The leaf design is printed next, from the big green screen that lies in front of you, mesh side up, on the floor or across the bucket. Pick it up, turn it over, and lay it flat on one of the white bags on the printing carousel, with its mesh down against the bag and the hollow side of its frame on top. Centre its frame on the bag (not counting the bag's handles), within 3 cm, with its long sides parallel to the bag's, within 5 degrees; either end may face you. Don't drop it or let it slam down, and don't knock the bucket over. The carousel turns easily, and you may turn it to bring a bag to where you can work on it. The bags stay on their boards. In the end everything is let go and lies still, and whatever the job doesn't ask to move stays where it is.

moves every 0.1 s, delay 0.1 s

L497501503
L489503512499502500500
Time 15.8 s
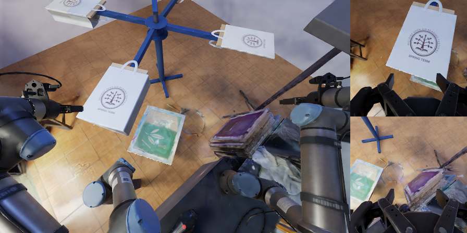C566 R643644335497589545600500507087 L378641321497588547600501504087

L476507526499504500500
L464512541498506500500
L456521553498507500500
L450530562497508500500
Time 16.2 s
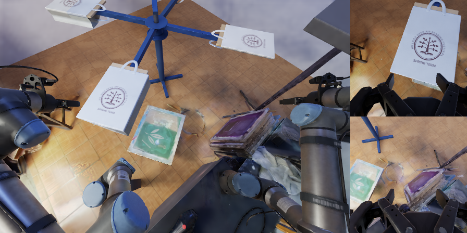C566 R643644335497589545600500507087 L369645331500589546600500500087

L447542568496509501500
L446553572496510501500
L450564573496511501500
L454572570497510500500
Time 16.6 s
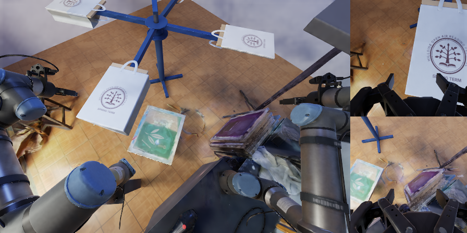C566 R643644335497589545600500507087 L350660355504591542599501488087

L462575564497509500500
L469574555498508500500
L477566545498508500500
L484554533498506500500
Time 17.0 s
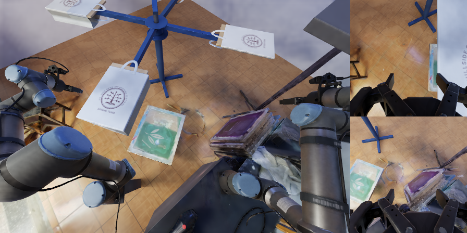C566 R643644335497589545600500507087 L338684376508592538598500478087

L491534520499504500500
L497516509
L499504502
hold
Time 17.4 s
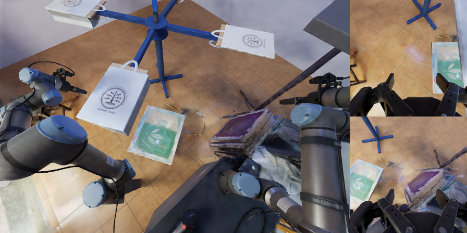C566 R643644335497589545600500507087 L333698384510593536596500472087

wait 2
L505500499
L510500498
L515499497
L515498496
L513499496
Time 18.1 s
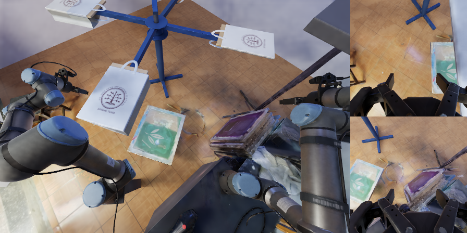C566 R643644335497589545600500507087 L337699384511593536596500472087

L510499497
L508499498
L506499498
L506499498
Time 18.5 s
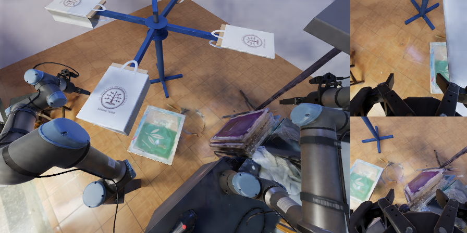C566 R643644335497589545600500507087 L340699383511593536596500472087

L505499498
L507498496500499500500
L508499495
L512499494500498500500
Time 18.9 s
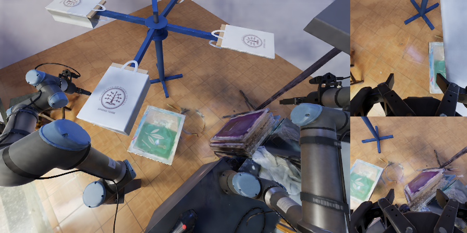C566 R643644335497589545600500507087 L342699381511593536596500473087

L514499493
L515498492500497500500
L516499492
L514499493500497500500
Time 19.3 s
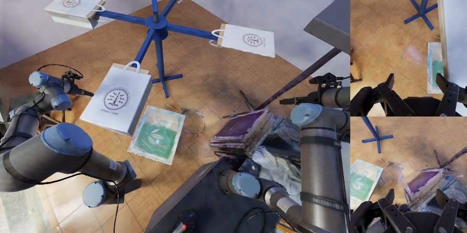C566 R643644335497589545600500507087 L347699379510593536597499475087

L515499493
L515498493500498501500
L515499493
L515499493500498500500
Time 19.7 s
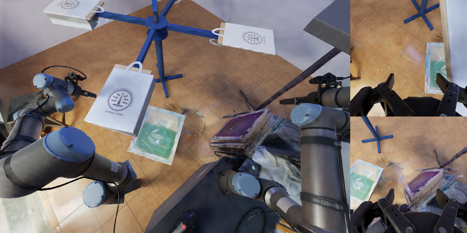C566 R643644335497589545600500507087 L352699376509593537597500477087

L515499493500498500500
L514498493500497500500
L514499493
L515499493500498500500
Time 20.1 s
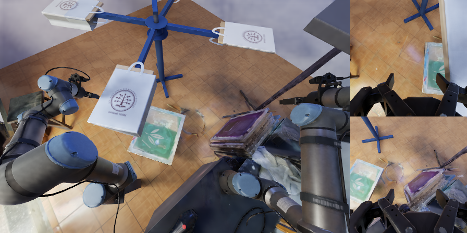C566 R643644335497589545600500507087 L357699374508593537598500480087

L515499494
L516499494500498500500
L515499494500498500500
L515499493500497500500
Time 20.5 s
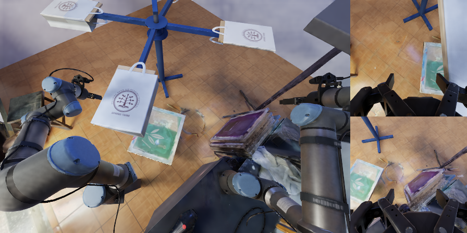C566 R643644335497589545600500507087 L363699372507593537598500482087

L515499494
L515499494500498500500
L515499494500498501500
L515499494
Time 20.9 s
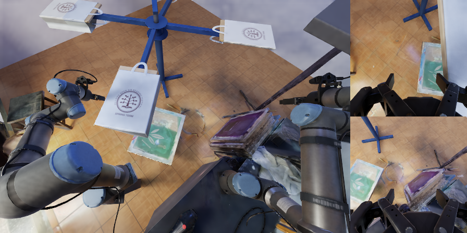C566 R643644335497589545600500507087 L368699369506593537599499485087

L516499494501498500500
L515499494
L515499494500498500500
L516499494500498500500
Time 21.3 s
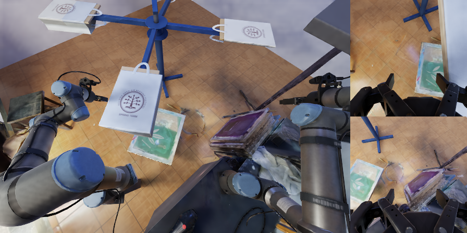C566 R643644335497589545600500507087 L373699367505593537599500487087

L516499494
L515499494500498500500
L516499495500498500500
L515500495500497501500
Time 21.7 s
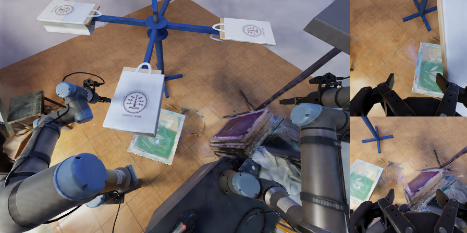C566 R643644335497589545600500507087 L379699365504593537599500489087

L515499495
L515499495500498500500
L515499495
L516500495500498500500
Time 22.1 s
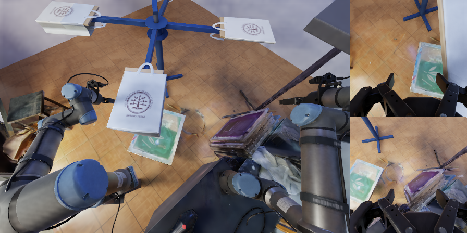C566 R643644335497589545600500507087 L384699363503593537600500492087

L516499495500498500500
L516499495500497500500
L516499495
L516500495500498501500
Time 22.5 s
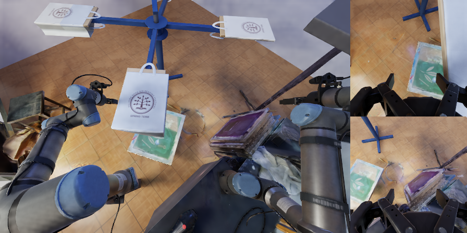C566 R643644335497589545600500507087 L390699362502593537600499495087

L515499496
L515499496500498500500
L516499496500498500500
L516500496500497500500
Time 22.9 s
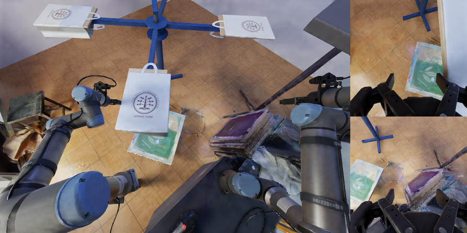C566 R643644335497589545600500507087 L394699360501593537600500496087

L515499496
L513499496
L511499497501499500500
L510500498
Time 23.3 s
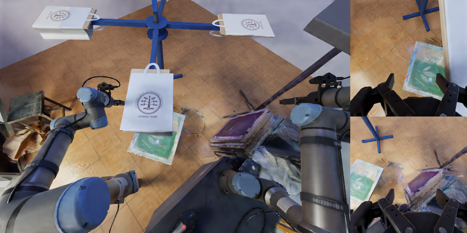C566 R643644335497589545600500507087 L400698359500593537600500499087

L509500498500498500500
L506499498
L505499498
L504498499
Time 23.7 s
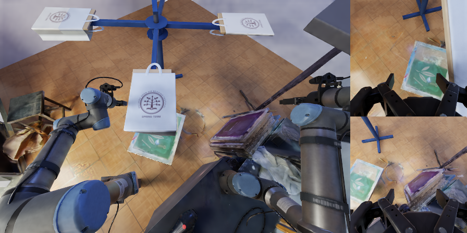C566 R643644335497589545600500507087 L403699358500593537600500501087

L505499499
L504499499
L499499500
L496499500
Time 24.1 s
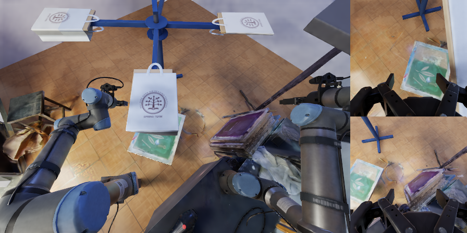C566 R643644335497589545600500507087 L405699358500593537600500501087

L493499500
L494499500
L494499500
L495499500
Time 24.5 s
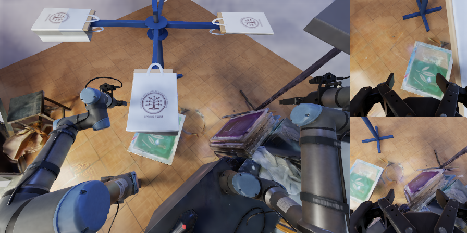C566 R643644335497589545600500507087 L403699358500593537600500501087

L495499499
L495499499
L496499500
L496500500
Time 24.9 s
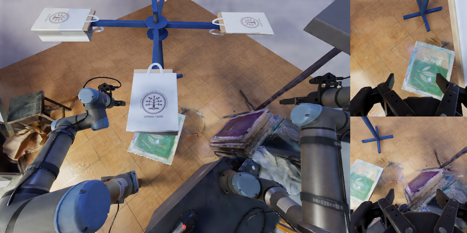C566 R643644335497589545600500507087 L401698358500593537600500501087

L497500500
L496500500
L497500500
L497500500
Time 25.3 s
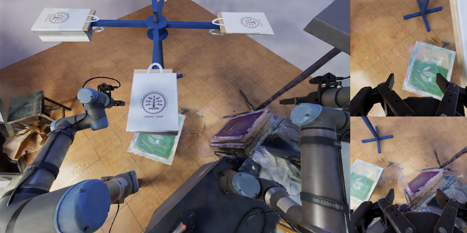C566 R643644335497589545600500507087 L400698358500593537600500501087

L497500500
L497500499
L496500499
L497500499
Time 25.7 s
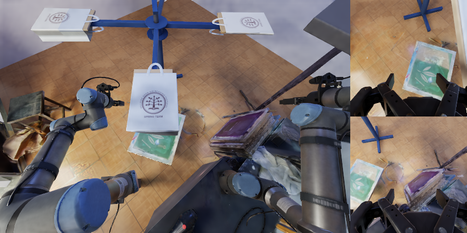C566 R643644335497589545600500507087 L399698358500593537600500501087

L497500500
L498500500
L498499500
hold
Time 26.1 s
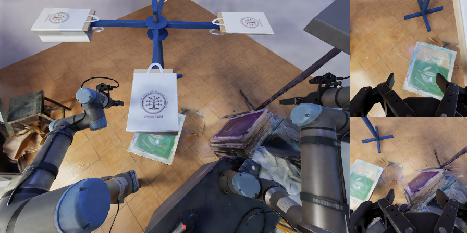C566 R643644335497589545600500507087 L398699358500593537600500501087

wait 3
L499500502
L499505505498501499500
L498511511496502497500
L496519517493504495500
L495526522492506493500
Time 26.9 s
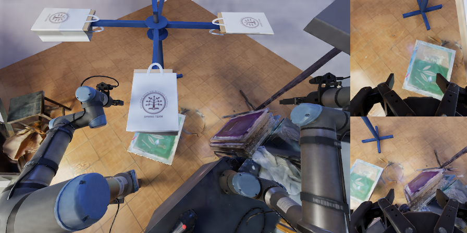C566 R643644335497589545600500507087 L398701360502594534600498499087

L494533526490508491500
L493539529489509488500
L491545532488509486500
L490552533487509484500
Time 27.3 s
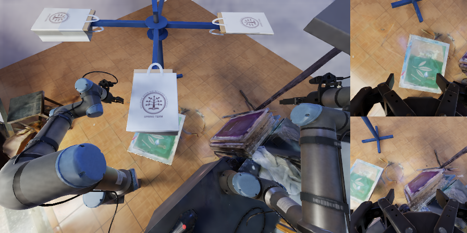C566 R643644335497589545600500507087 L395712370517596522598485490087

L489559533487509482500
L488565532488509480500
L487571530489507478500
L487576528490506476500
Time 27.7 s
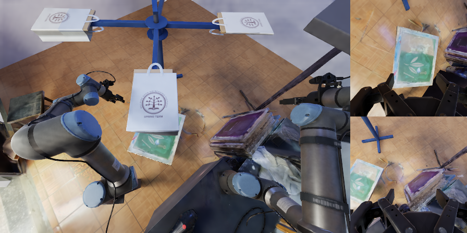C566 R643644335497589545600500507087 L391733382540592504591461484087

L487581524491504475500
L487585520493503474500
L488588515494500473500
L489590511496498473500
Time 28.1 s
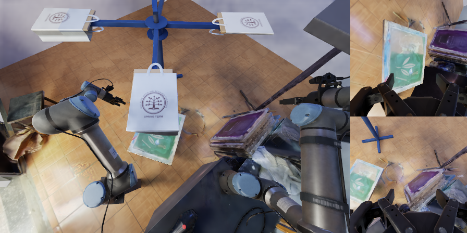C566 R643644335497589545600500507087 L387762390567574492573433485087

L491592507497496473500
L493592501498494474500
L495591497498492475500
L497588492498490477500
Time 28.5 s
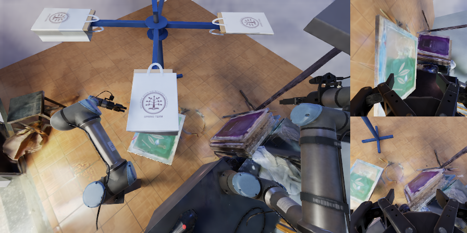C566 R643644335497589545600500507087 L383794393588548495547412491087

L500585489499489479500
L502580485499488481500
L505576483499488483500
L506570482499488485500
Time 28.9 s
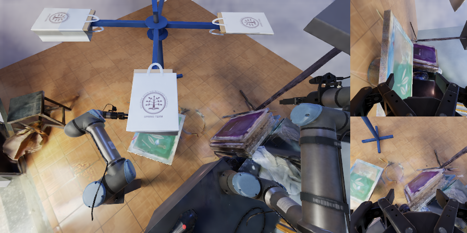C566 R643644335497589545600500507087 L383824389597524507524403497087

L508563481499489488500
L508554481500489490500
L509546483499491492500
L508536485499492493500
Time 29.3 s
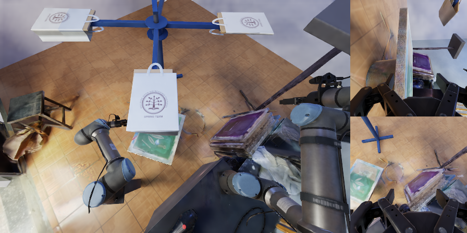C566 R643644335497589545600500507087 L385844384598510519511401500087

L507528488499494495500
L505517492500496497500
L503508496
L502502498
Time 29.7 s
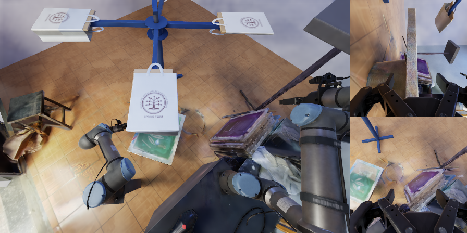C566 R643644335497589545600500507087 L387854380596504528504400501087

L501501498
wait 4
R498502502
R493507507499499503500
R484515515497499507500
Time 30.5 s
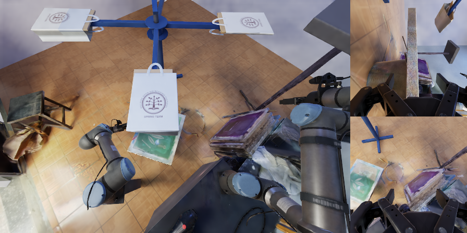C566 R643644336496589545600501507087 L387855379596504528503400501087

R474523524494498511500
R465529531492498514500
R456537536490497518500
R447543538488497521500
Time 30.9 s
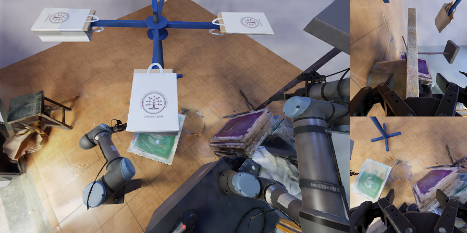C566 R634653344483591537598515508087 L387855379596504528503400501087

R438549540486498523500
R430553539483499525500
R423557537479500527500
R417560533476500528500
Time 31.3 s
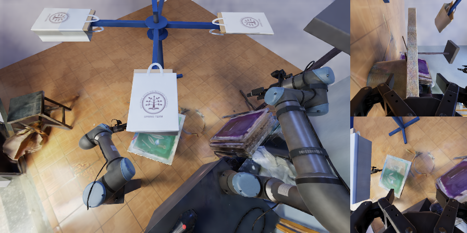C566 R611671358455587520589545505087 L387855379596504528503400501087

R413561530473501528500
R409564525469503528500
R408565520466504527500
R408566515463505526500
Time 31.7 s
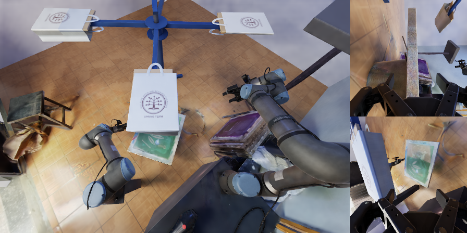C566 R584691368430571497571569486087 L387855379596504528503400501087

R410569510461506524500
R413571506458507523500
R418574501456508521500
R423577498454509519500
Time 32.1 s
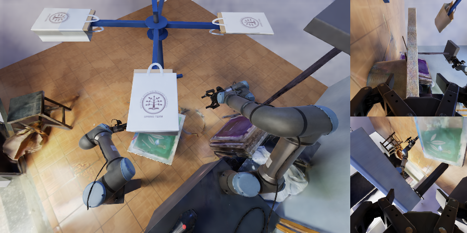C566 R547719372410534474543569441087 L387855379596504528503400501087

R430581494453509516500
R437586491453509513500
R445591487454510511500
R454595482454510509500
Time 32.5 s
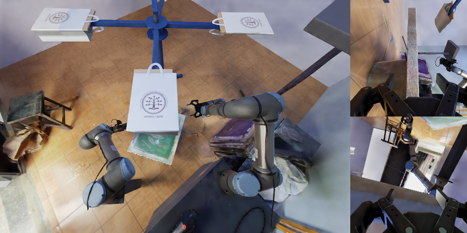C566 R522748370403499476523529407087 L387855379596504528503400501087

R464598478455511507500
R474600474456511505500
R483601470458512503500
R493600466461512502500
